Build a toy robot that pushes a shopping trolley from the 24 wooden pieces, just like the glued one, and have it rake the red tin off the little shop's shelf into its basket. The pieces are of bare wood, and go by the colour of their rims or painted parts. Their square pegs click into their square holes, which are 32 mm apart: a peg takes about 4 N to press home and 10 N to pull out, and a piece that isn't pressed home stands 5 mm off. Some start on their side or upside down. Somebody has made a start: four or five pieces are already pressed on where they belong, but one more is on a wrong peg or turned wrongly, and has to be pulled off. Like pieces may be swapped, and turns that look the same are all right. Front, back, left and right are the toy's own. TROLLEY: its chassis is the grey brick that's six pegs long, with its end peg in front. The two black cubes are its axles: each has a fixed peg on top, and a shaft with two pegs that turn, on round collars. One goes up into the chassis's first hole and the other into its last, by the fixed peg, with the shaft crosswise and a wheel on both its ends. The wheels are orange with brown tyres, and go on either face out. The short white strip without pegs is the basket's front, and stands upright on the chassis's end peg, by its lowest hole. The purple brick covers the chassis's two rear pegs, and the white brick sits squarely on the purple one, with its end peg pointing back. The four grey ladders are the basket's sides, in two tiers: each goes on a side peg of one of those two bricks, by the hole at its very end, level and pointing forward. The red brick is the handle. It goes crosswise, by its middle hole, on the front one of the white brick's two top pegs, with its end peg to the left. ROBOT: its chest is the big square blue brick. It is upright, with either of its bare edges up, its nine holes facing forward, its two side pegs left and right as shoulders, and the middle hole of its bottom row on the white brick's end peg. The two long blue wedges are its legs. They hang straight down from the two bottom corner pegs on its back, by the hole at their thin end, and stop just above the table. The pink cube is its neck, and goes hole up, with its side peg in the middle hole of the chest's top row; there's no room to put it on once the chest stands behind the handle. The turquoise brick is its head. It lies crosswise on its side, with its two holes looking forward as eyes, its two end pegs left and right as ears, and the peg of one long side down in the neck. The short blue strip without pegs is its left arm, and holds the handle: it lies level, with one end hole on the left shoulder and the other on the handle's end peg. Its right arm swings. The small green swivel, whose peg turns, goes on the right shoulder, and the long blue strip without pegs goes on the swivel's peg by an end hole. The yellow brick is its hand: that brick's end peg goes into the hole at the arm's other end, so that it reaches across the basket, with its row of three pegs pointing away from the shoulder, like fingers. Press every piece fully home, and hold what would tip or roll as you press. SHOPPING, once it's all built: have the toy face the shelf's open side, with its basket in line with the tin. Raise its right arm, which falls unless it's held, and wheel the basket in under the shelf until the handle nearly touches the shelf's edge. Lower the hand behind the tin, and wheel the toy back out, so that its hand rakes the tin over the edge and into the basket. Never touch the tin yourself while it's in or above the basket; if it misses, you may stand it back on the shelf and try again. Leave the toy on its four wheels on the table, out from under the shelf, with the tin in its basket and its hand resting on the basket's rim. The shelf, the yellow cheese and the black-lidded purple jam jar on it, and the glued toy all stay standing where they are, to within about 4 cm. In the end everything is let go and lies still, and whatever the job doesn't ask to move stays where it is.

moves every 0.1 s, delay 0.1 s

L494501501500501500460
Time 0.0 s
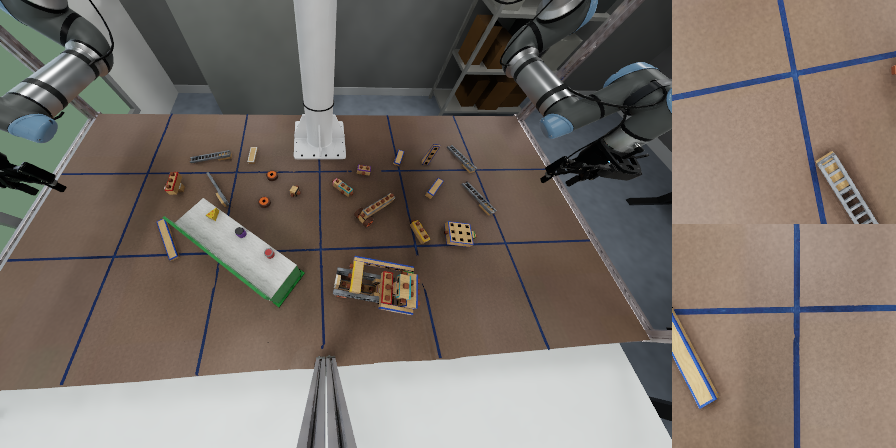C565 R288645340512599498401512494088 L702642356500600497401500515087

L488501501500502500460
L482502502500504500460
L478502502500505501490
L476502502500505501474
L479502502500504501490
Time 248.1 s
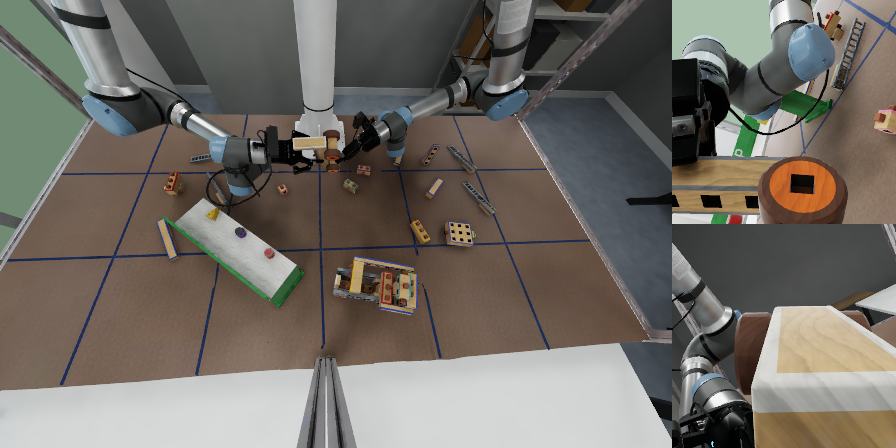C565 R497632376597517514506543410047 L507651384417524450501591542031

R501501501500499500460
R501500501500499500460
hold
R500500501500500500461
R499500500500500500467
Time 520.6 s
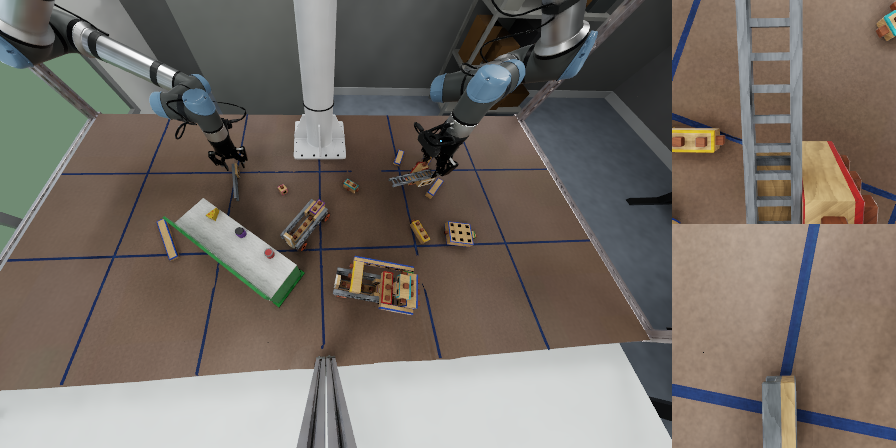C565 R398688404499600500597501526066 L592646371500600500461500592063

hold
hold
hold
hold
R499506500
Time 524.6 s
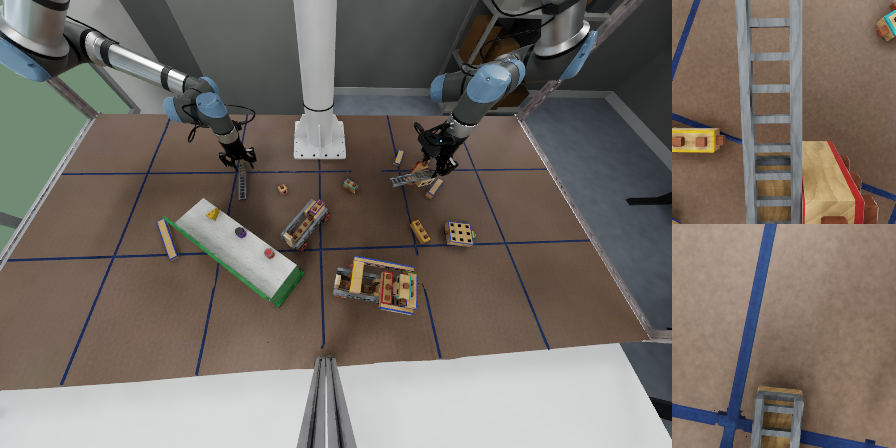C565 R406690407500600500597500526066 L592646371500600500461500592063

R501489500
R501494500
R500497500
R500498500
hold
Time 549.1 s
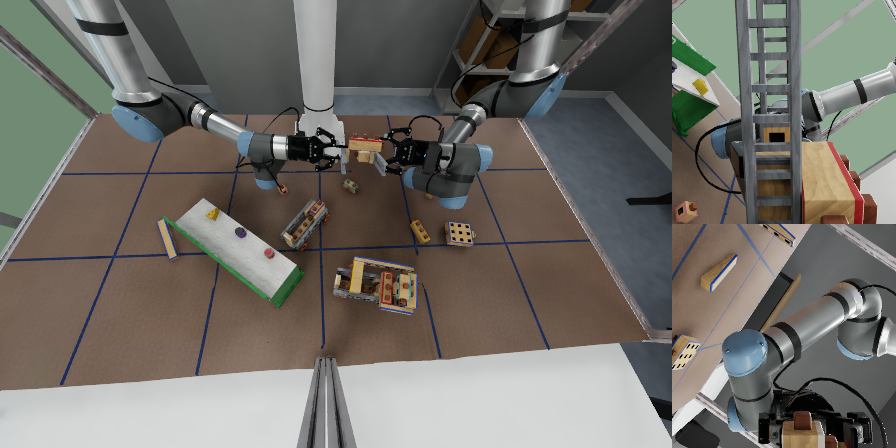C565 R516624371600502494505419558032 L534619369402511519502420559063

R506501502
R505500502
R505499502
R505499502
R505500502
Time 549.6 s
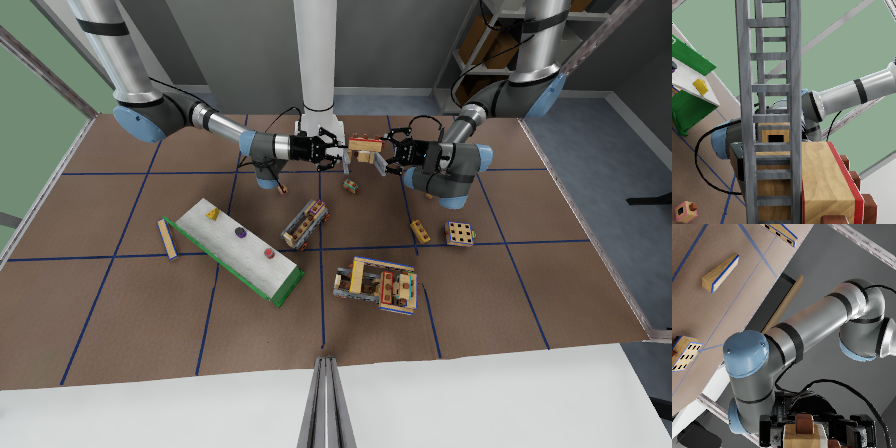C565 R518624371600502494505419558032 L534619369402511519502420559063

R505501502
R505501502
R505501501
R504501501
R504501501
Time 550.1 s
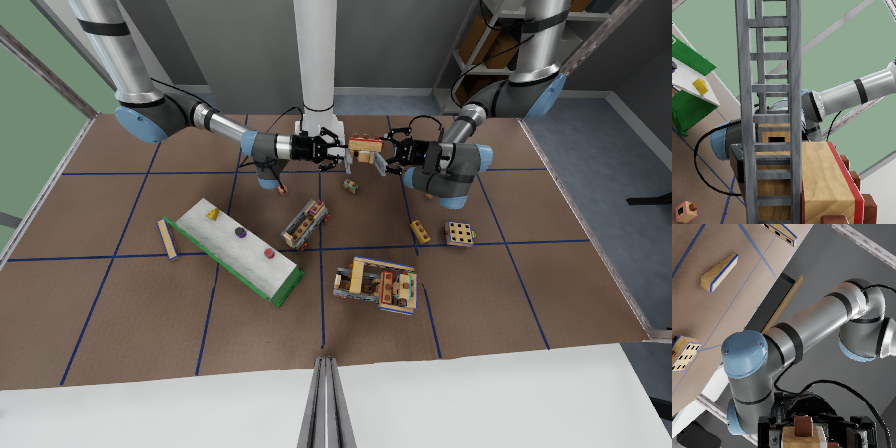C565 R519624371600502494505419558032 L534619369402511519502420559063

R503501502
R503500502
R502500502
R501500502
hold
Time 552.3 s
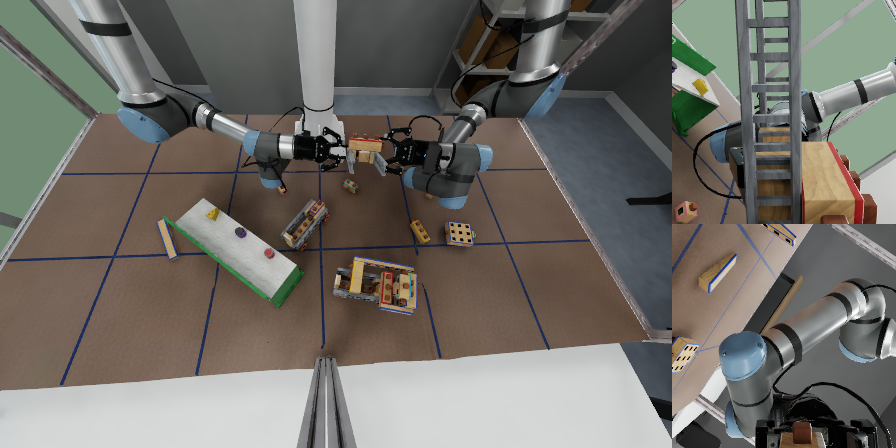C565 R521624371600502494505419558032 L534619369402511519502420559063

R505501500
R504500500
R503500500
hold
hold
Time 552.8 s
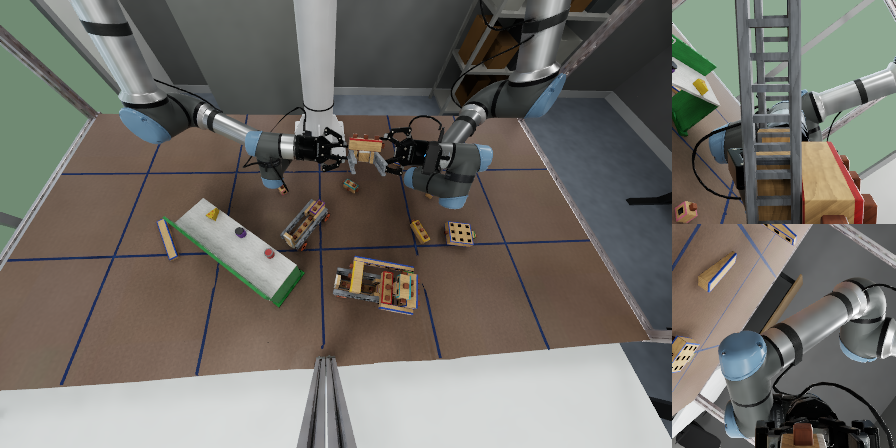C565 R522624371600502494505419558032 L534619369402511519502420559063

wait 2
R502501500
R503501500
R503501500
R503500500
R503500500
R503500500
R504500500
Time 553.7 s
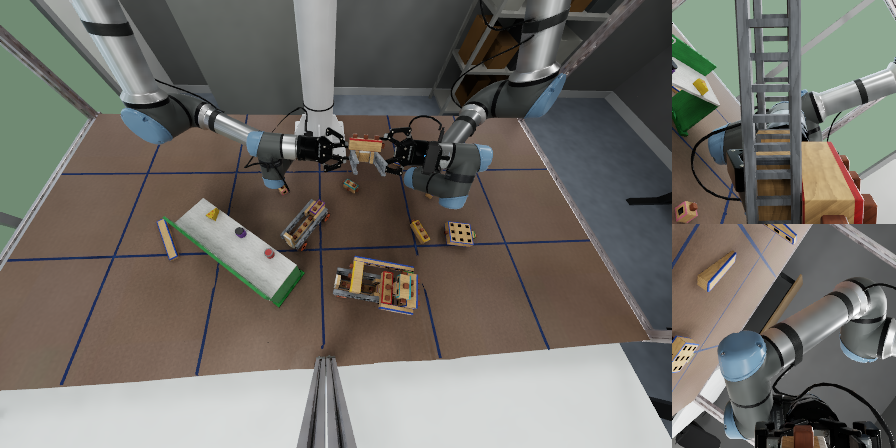C565 R523624371600502494505419558032 L534619369402511519502420559063

R504500500
R504500500
R504501500
R504500500
R504500500
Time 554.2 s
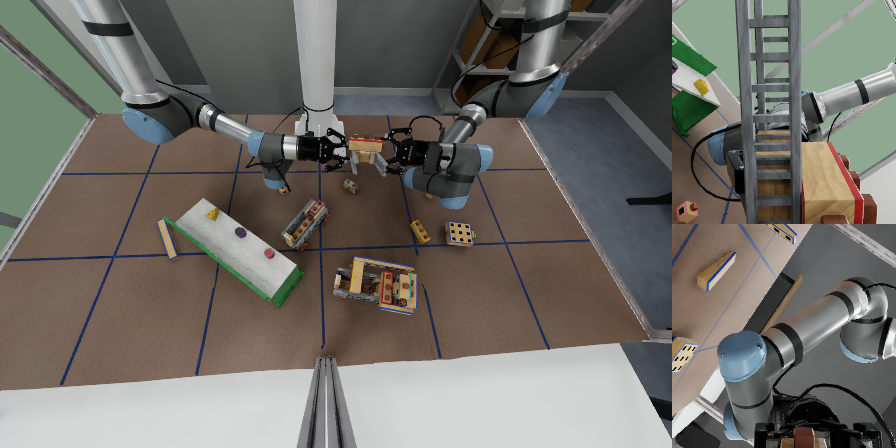C565 R524624371600502494505419558032 L535619369402511518502420559063

R503500500
R502500500
L498500501
L498500501
L498500501
L498500501
L498500501
L498500501501501500514
L498500501501501500510
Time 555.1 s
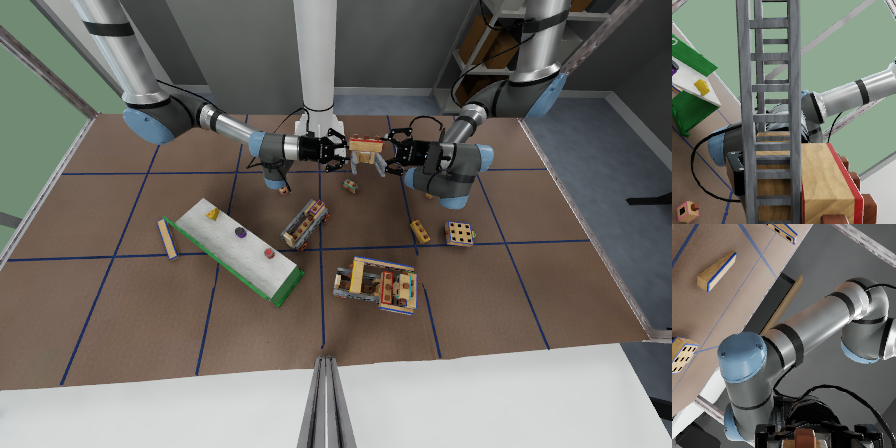C565 R524625371600502494505419558032 L535619369402511518502420559063

L498500501500501500510
L498500501500500500510
L498500501500500500508
hold
hold
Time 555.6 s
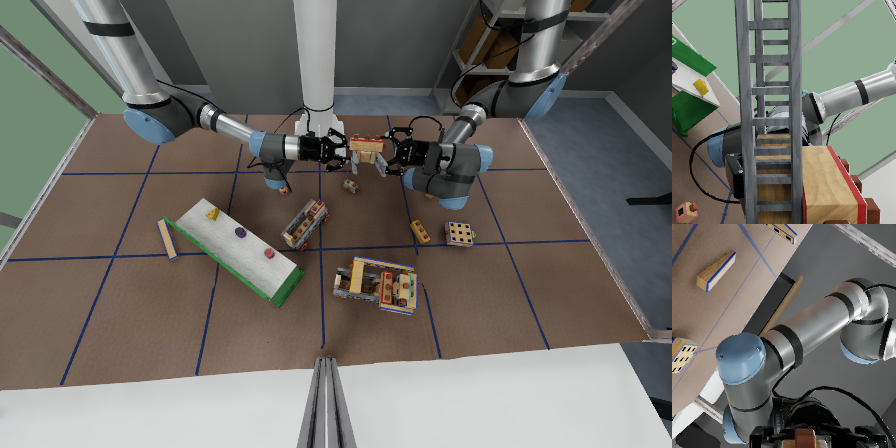C565 R525625371600502494505419558032 L534619369402511519502419559073

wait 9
L506499499
L512499498
L516498497
L521498496
L523499496499500498500
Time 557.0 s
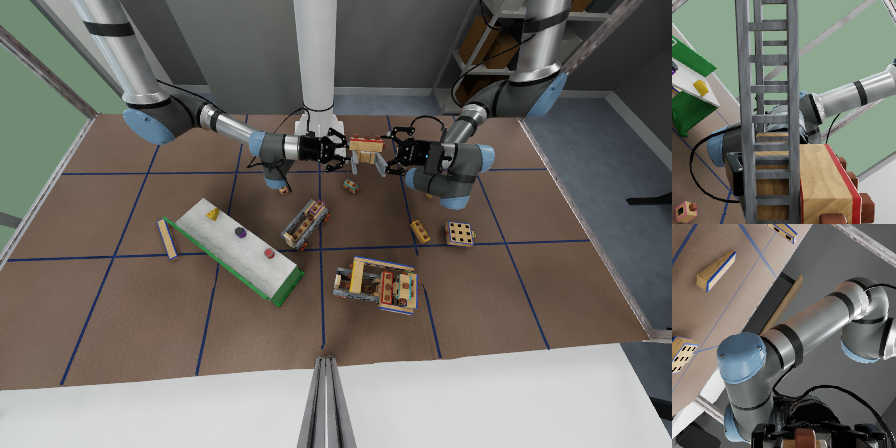C565 R525625371600502494505419558032 L536619369402511518502419559073

L524499496498499498500
L525499496498499498500
L522499497498499498500
L521501499493497494500
L520503501488494490500
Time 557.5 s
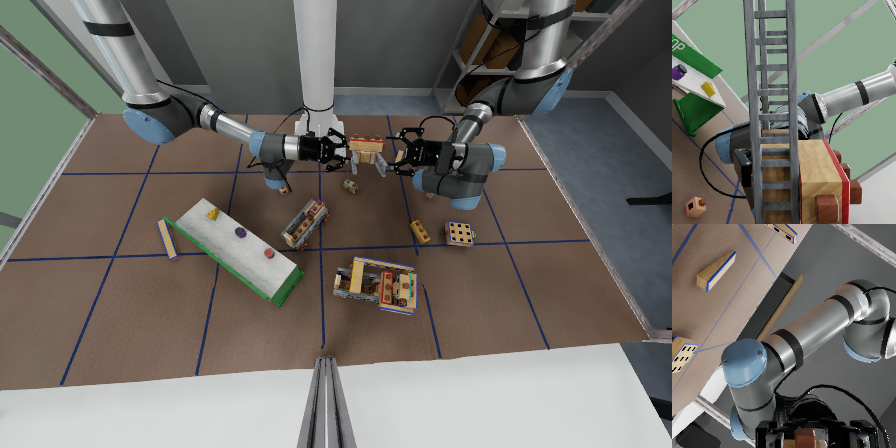C565 R525625371600502494505419558032 L543618367402513517500420561073

R501504505503500502490 L516505502486494489500
R501508509505501504490 L513505503486494488500
R501512513507501506490 L510505504487495489500
R501515517509501507490 L508505505488496489500
R501514515508501506490 L506505504490497491500
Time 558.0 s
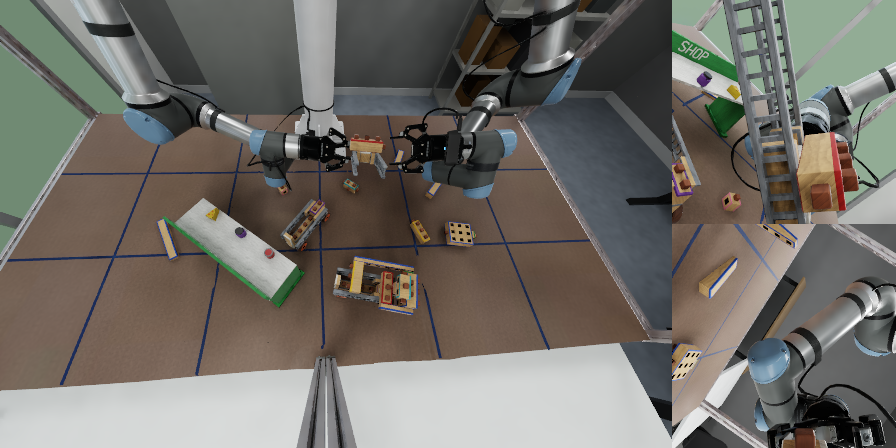C565 R525626373600506494508417555032 L547619368404525508488430571073

R501515516510501507490 L504505505490498490500
R501515517511502508490 L504506506490499489500
R501516518513502510490 L503507507490499488500
R501515516512502509490 L503507507491499489500
R501515516513502510490 L502508508490500488500
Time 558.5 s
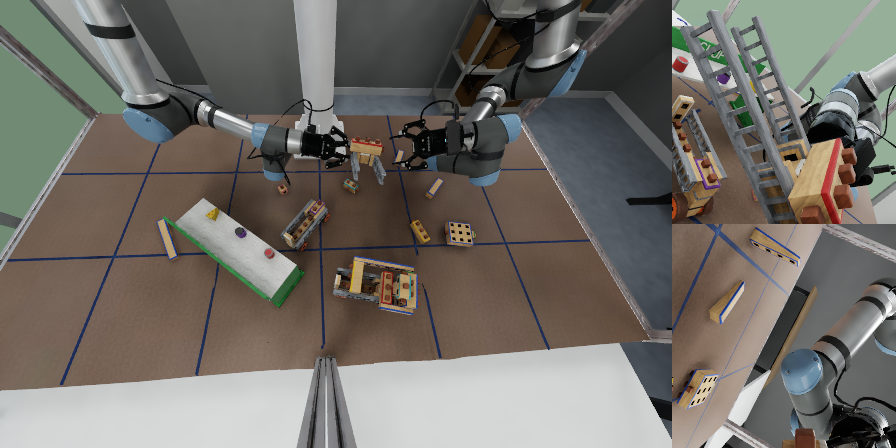C565 R525631378599515494516412545032 L548621369407536502479440577073

R501516517514502511490 L502508509489501486500
R501516518515502512490 L502509510489501485500
R500513515512501509490 L501507508491501488500
R500513515513501510490 L501507509491502487500
R500514516514502510490 L501508509491503486500
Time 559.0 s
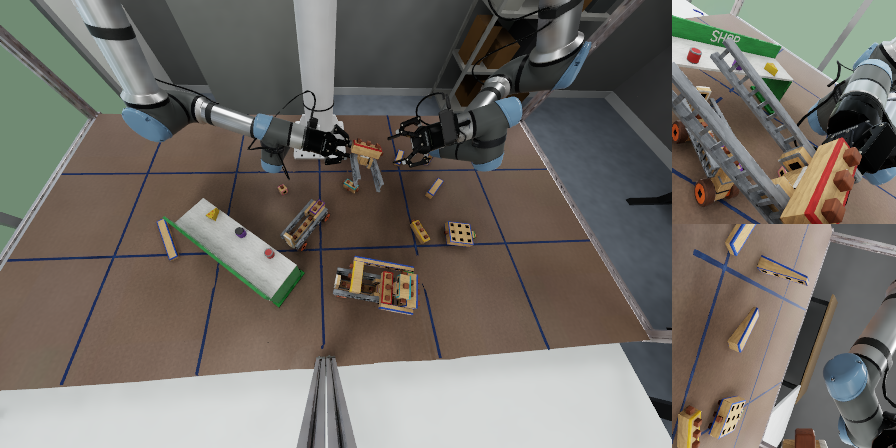C565 R525635382596526495526409532032 L549623371412548498472452583073

R500515517515502511490 L501508509490504485500
R500516518516502512490 L501509510490505484500
R500517519516502513490 L501509511490506483500
R501517520517502513490 L500509511491507483500
R500514516513502510490 L500507509493506487500
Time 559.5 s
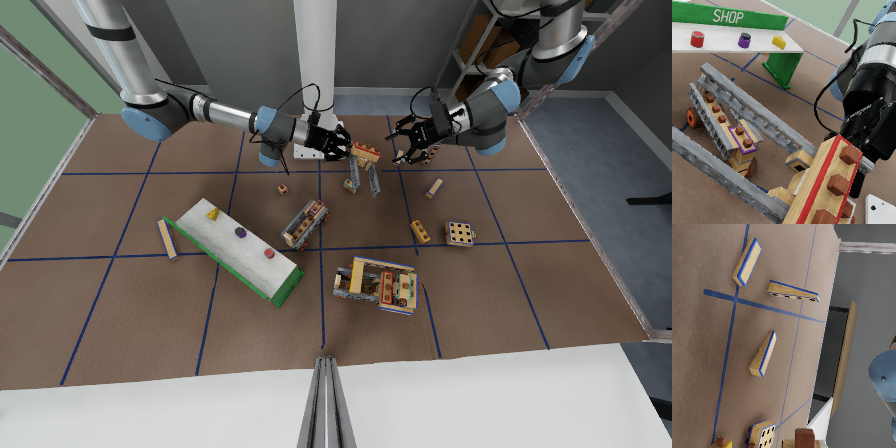C565 R526640387592538498538409517032 L549626374421561496469466589073

R501514516513502510490 L500507509494506487473
R500514516512502509490 L500507509494506487473
R501515518513502510490 L500508509494507486473
R501514517512501509490 L500507509495507487490
R501515517512501509490 L500507509496507488488
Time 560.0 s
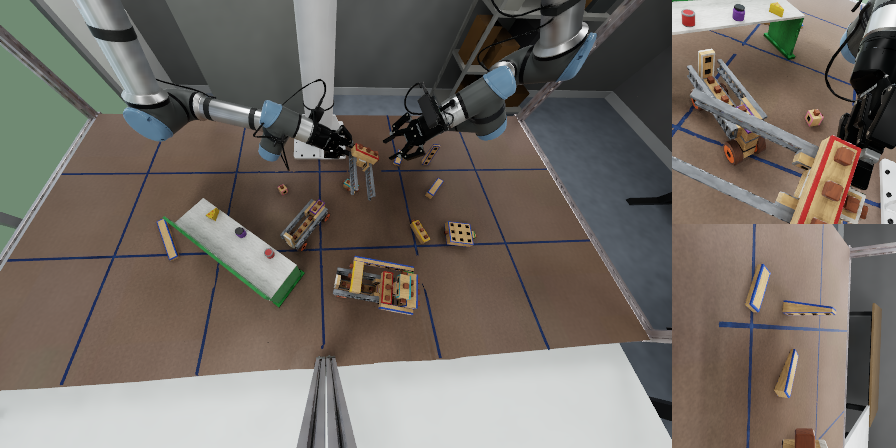C565 R526645392588548502548412503032 L549628377431573497471477593046

R501514517511501508490 L500507509496507489500
R501514517510501507490 L500507508497507489500
R501513517509501507490 L500506508497507489500
R501512516508501506490 L500506507497507490500
R501509513506501505490 L500504506498505493500
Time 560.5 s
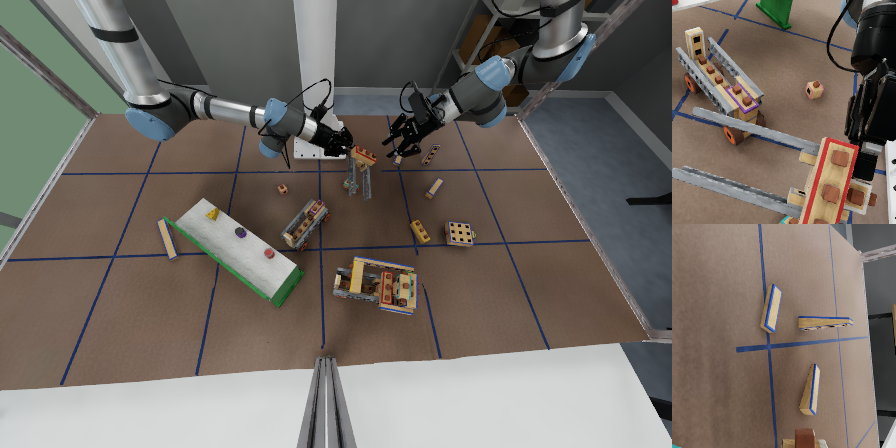C565 R526649396584554506554416495032 L549630379439579498475483595046

R501505509504501503490 L500505507498507492500
R501503506502500502490 L500506508498508490500
R501501503 L500507509498510489500
R501500502 L499506509498509489500
R501499502 L500506509498509490500
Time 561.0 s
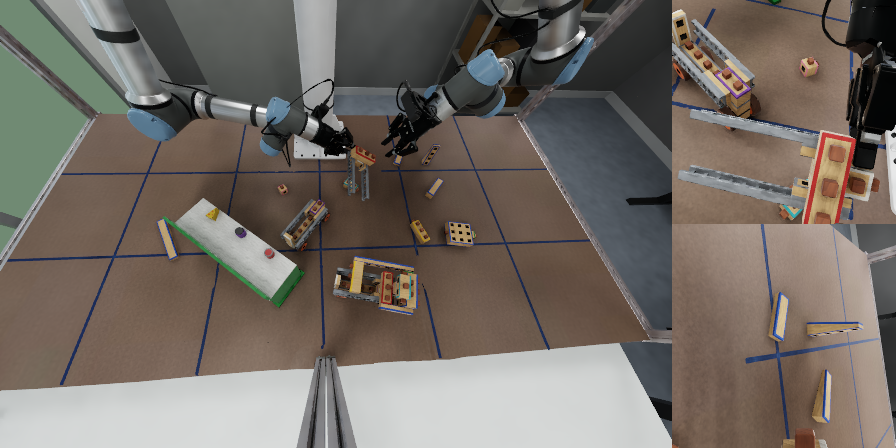C565 R526650398582556508557418492032 L549632381447585501482488598046

L500506509499509490500
L500506508499508491500
L500505508500508492500
L500505507500507492500
L500504507500507493500
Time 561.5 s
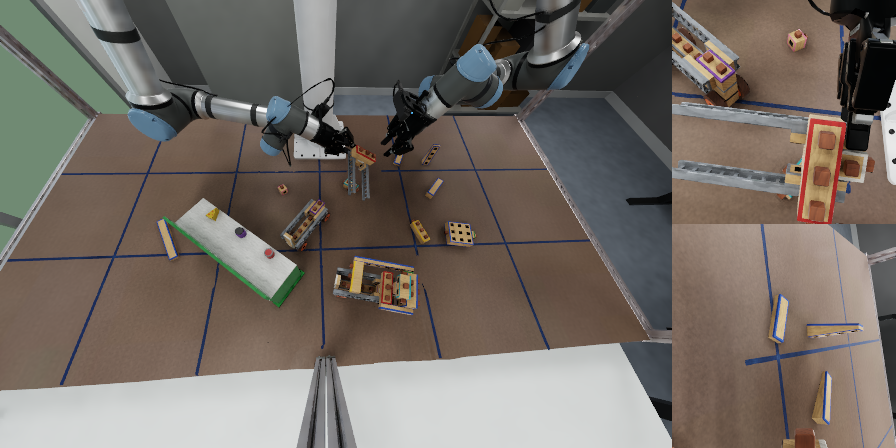C565 R526650399582556508557418492032 L549634383456590504489490599046

L500503505500505495500
L500503505500505496500
L500503504500504496500
L500503504500504496500
L500503504500504496500
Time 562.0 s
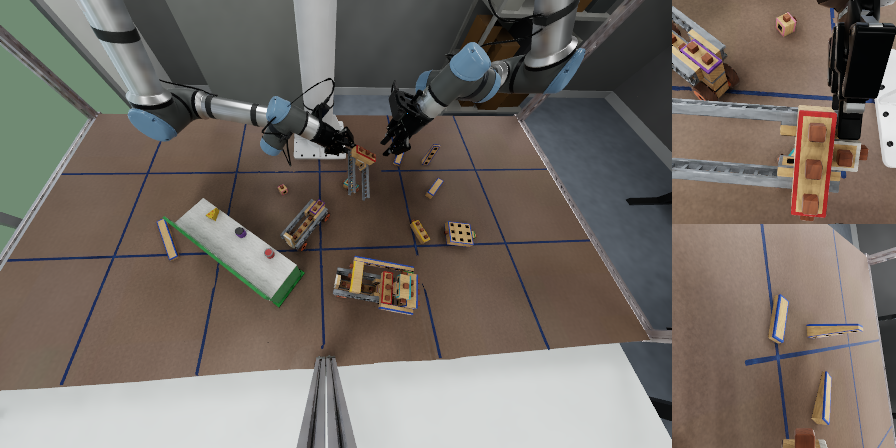C565 R526650399582556508557418492032 L549635385461592506494491599046

L500502504500504497500
L500502504500504497500
L500502504500503497500
L500502504501503497500
L500502504501503497500
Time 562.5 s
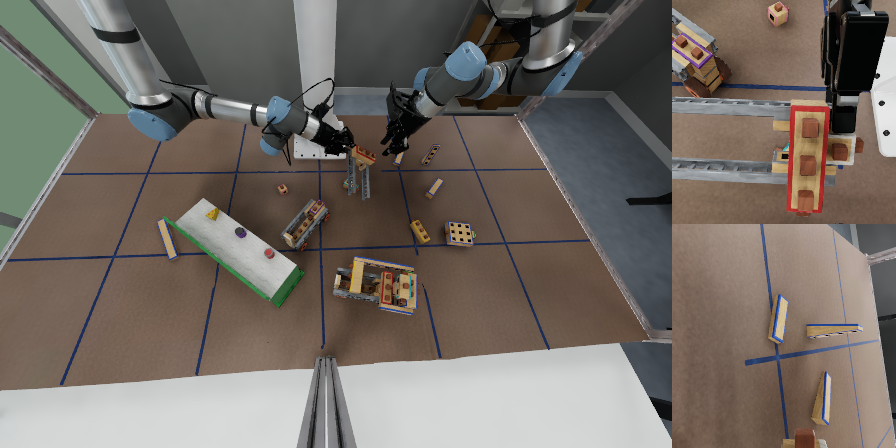C565 R526650399582556508557418492032 L549635386464593507497491600046

L500502504501504497500
L500502504501504497500
L500502504500504497500
L499502504500503497500
L499502503
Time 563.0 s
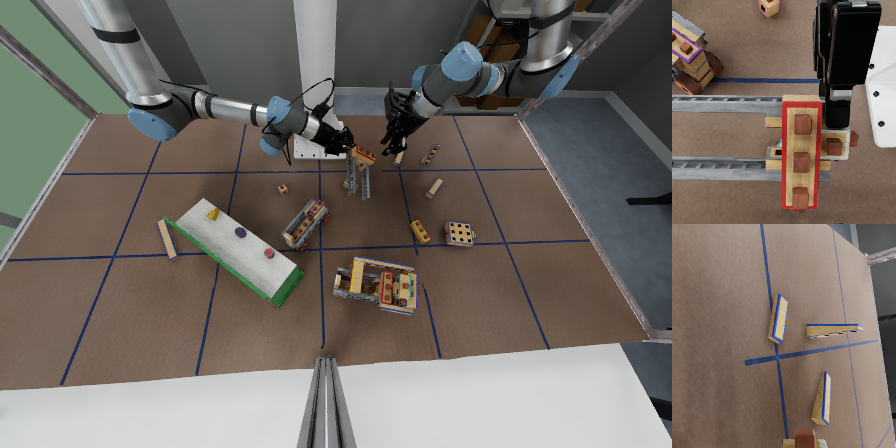C565 R526650399582556508557418492032 L550636387468594509500490600046

L499501502
hold
hold
hold
hold
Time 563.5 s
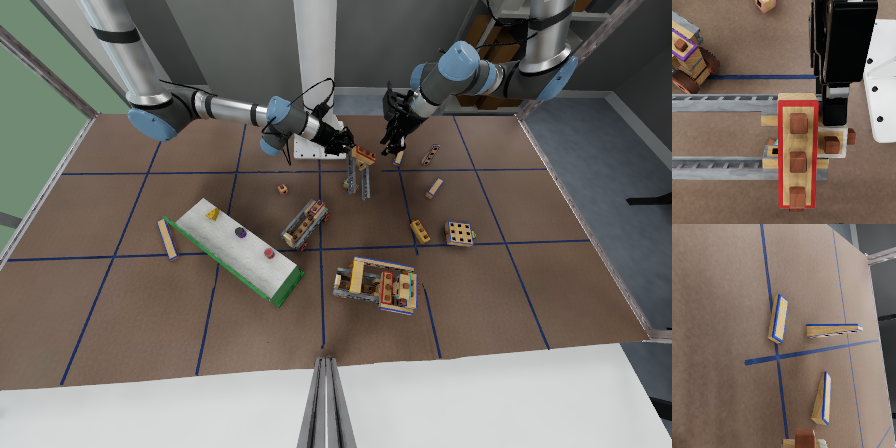C565 R526650399582556508557418492032 L549636387469595509501490600046

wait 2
L494500500
L488501500
L483502500
L479503500
L480503500
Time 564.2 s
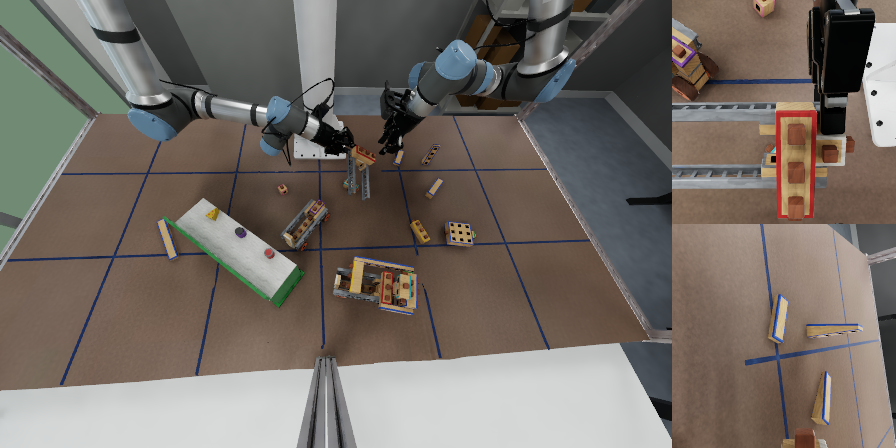C565 R526650399582556508557418492032 L546636387469595509502491600046

L480505501
L482507501
L483509501
L485509501
L486509500
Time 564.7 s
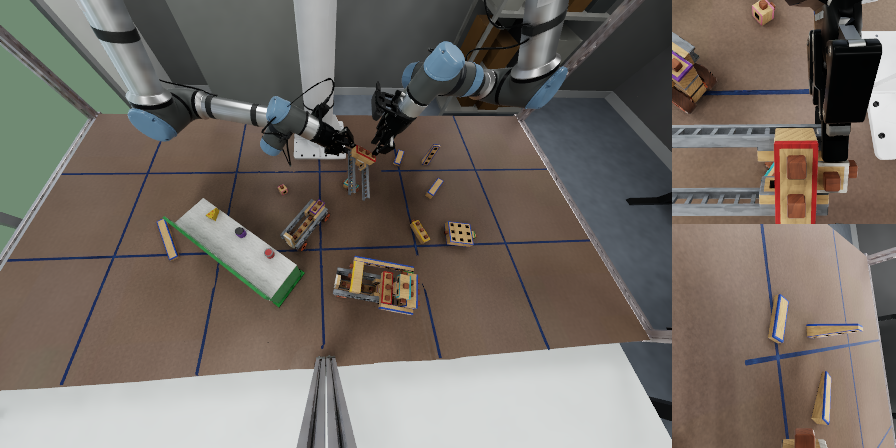C565 R526650399582556508557418492032 L540638388469595510501490600046

L487508500
L489508500
L491508500
L494509500
L495509500
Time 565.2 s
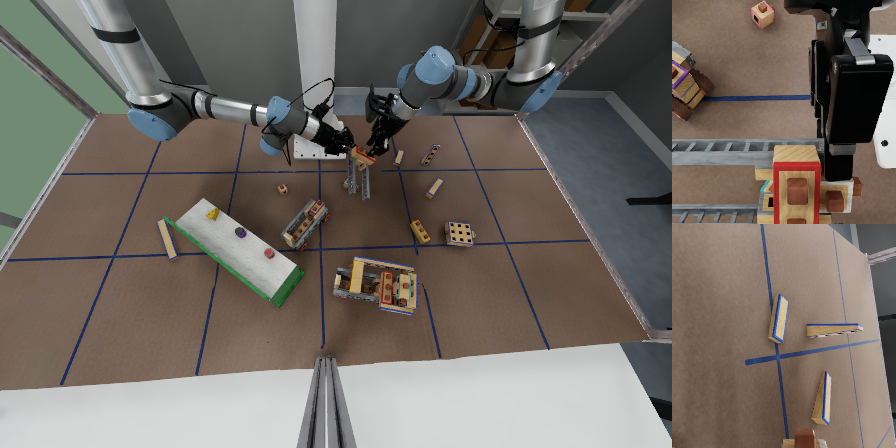C565 R526650399582556508557418492032 L537640388469595510501490600046

L496509500
L497508500
L497508500
L498507500
L498507500
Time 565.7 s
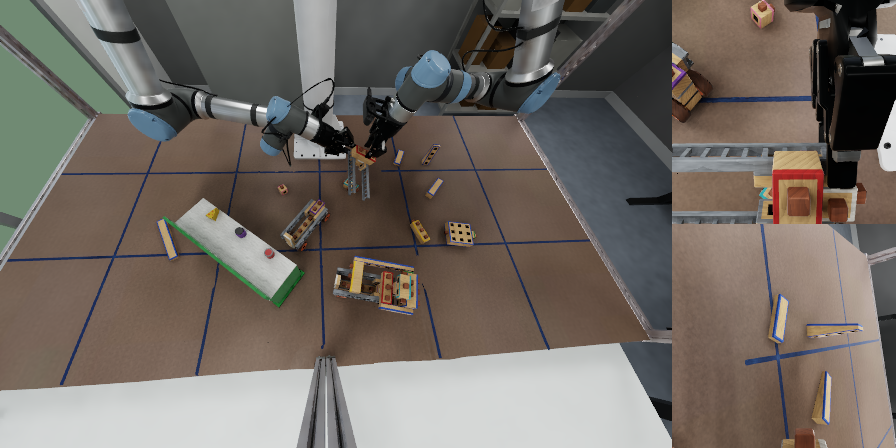C565 R526650399582556508557418492032 L536642388469595510501490600046

L499506500
L499505500
L499505500
L500505500
L500505500
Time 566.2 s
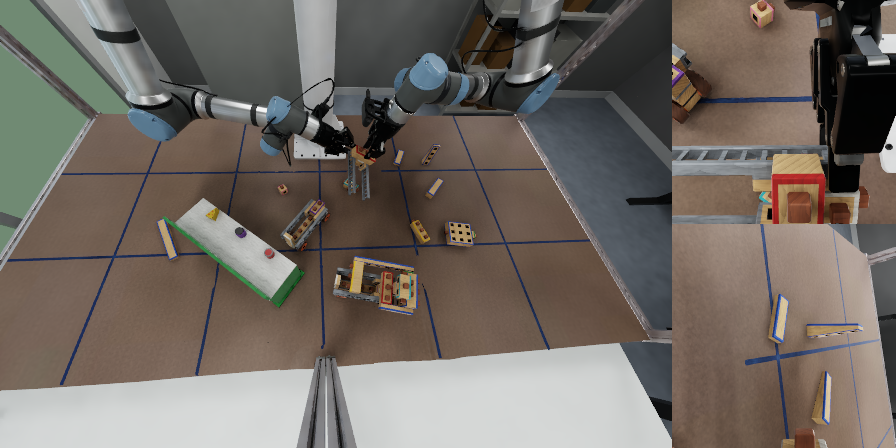C565 R526650399582556508557418492032 L535644388469595510502490600046

L500505500
L499506500
L499506500
L499506500
L499505500
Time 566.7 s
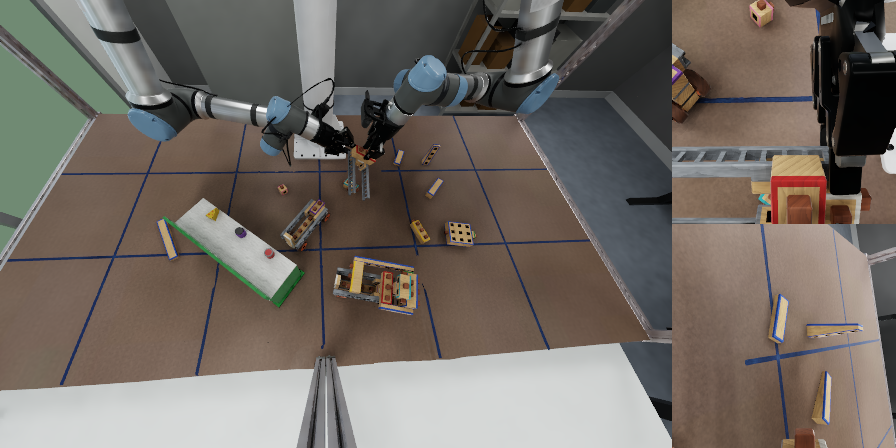C565 R526650399582556508557418492032 L535645389469595510502490600046

L500505500
L500505499
L500504499
L500503499
L501502499500500500460
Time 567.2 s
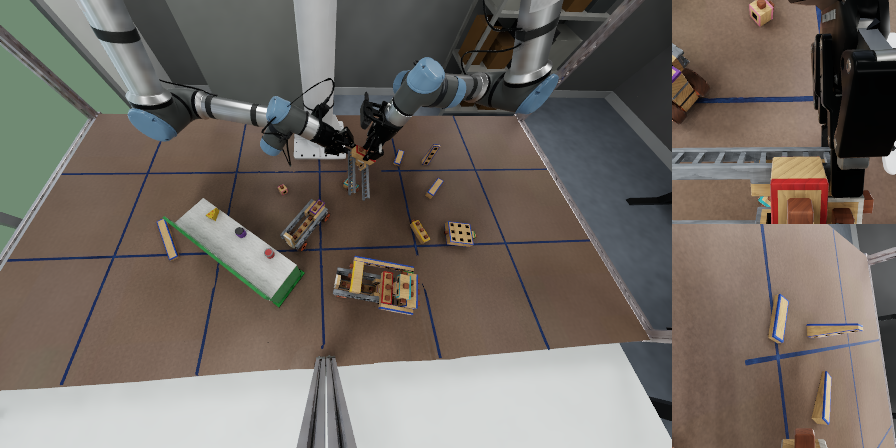C565 R526650399582556508557418492032 L535646389469595510501490600046

L501502500500500500460
L501501500500500500460
hold
L500501500501500500468
L500501500501500500468
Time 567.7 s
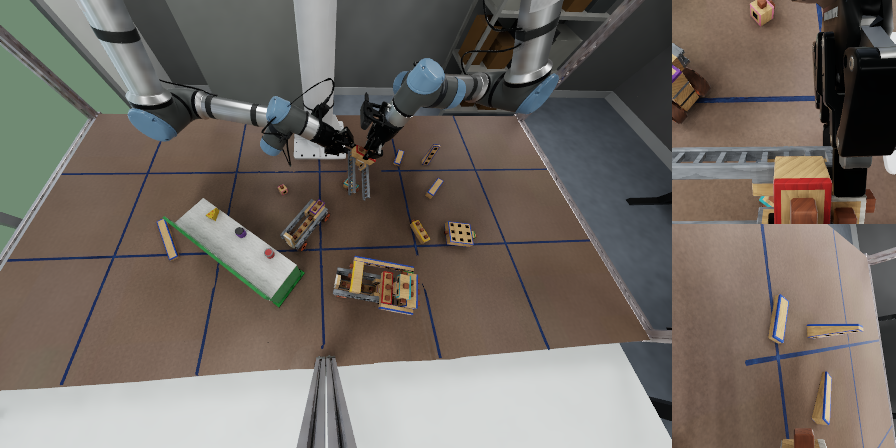C565 R526650399582556508557418492032 L535646388469595509502491600032

L500500500501500500468
hold
hold
hold
hold
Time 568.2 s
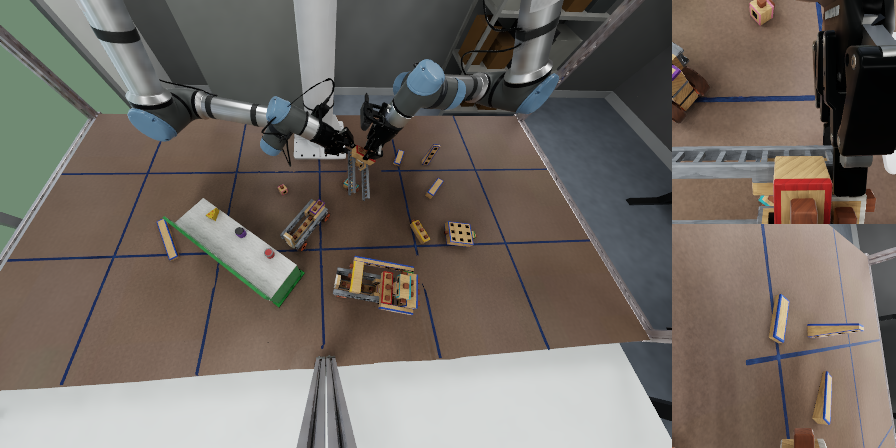C565 R526650399582556508557418492032 L535646388469595510501490599032

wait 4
R500500500500500500514
R500500500500500500510
R500500500500500500510
R500500500500500500510
R500500500500500500510
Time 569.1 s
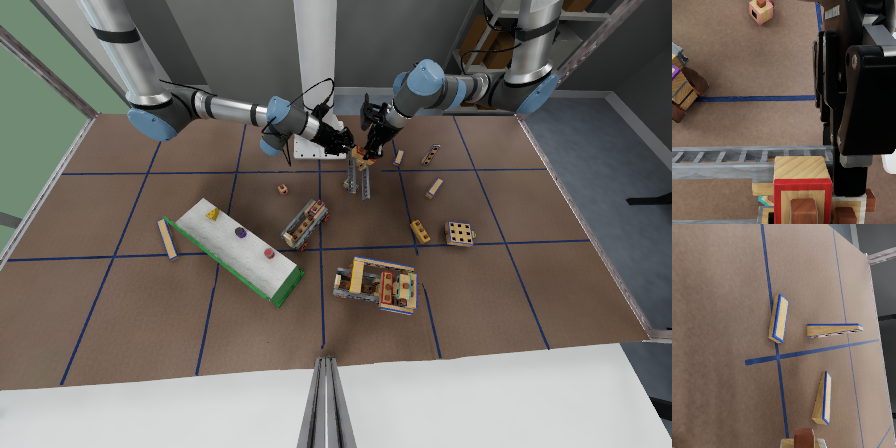C565 R526650399582556508557418492043 L535646388469595510501490599032

hold
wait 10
R495497499
R490494499
R487491498
R484489498
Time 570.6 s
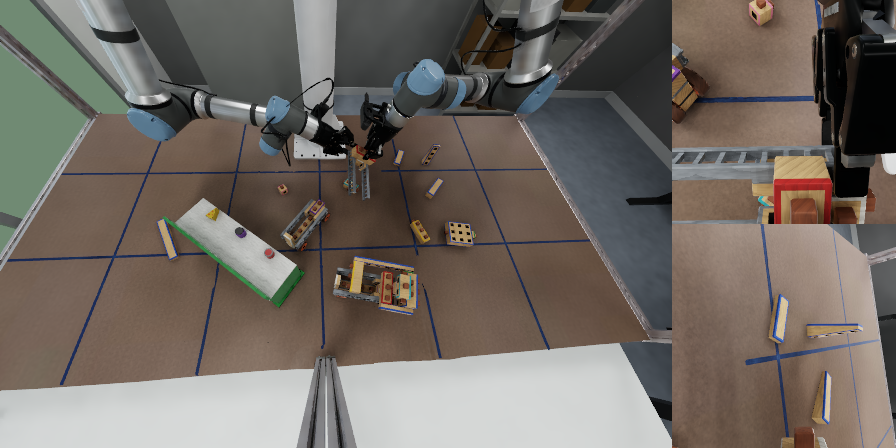C565 R525649399582556508557418492042 L535646388469595510502490599032

R482488498
R481487498
R480486498
R479486498
R484489498
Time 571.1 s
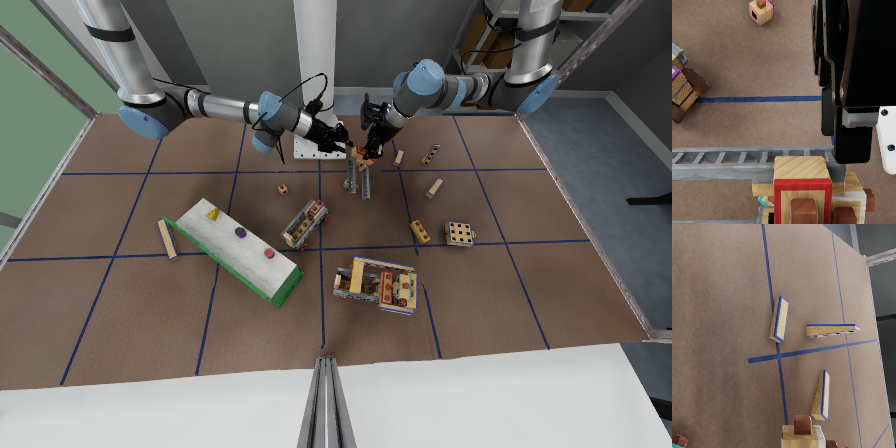C565 R519645398582556508557418492042 L535646388469595510502490599032

R483490498
R483490497
R481490497
R479490496
R478490496
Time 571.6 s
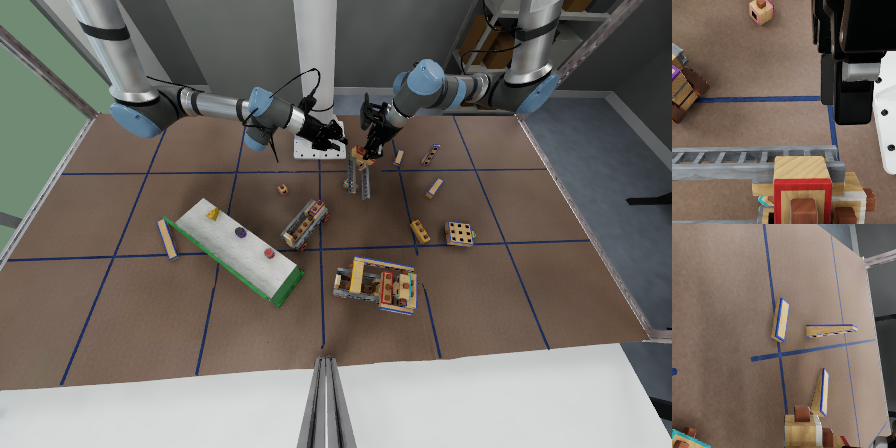C565 R514642397582556508557418492042 L535646388469595510502490599032

R478490496
R478489496
R482491497
R481491496 L497500497499501499490
R481492496 L494500494499502498490
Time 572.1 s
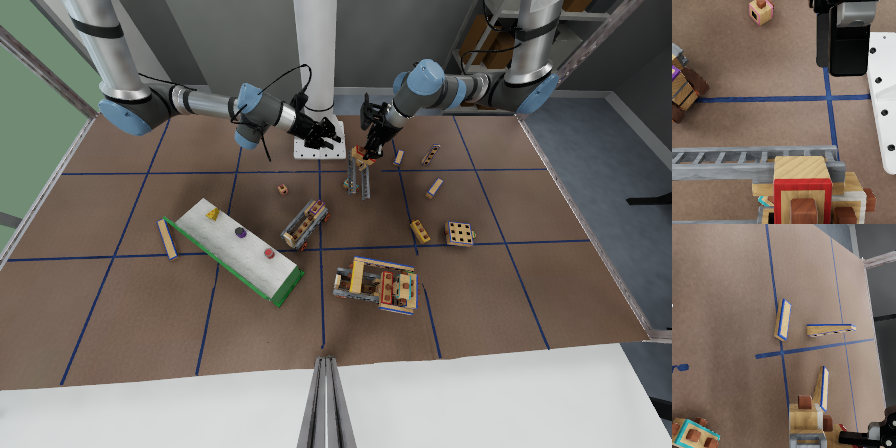C565 R508640396582556508557418492042 L535646388469595510501490599032

R479492495 L491499491498503497490
R478492495 L490499488498504497490
R478491495 L489499487498504496490
R477491495 L489499487498504496490
R477491495 L489498486498504496490
